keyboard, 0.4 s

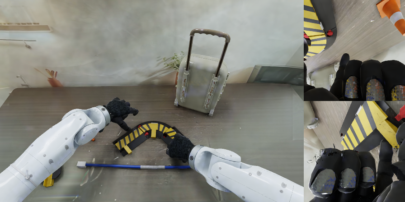R 94 679 314, 0 100 0, 63 0 -78, 12, tips 17 -149 194, 13 -164 185, 3 -134 103, 12 -132 88, 23 -131 82. L -120 623 449, 25 97 -6, 26 -1 97, 63, tips -56 123 191, -48 197 187, -32 128 99, -19 132 92, -5 139 85. Camera 700, -2 74 67, 100 2 0

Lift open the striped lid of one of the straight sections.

R> r2 x12 L> d5 k1 z2
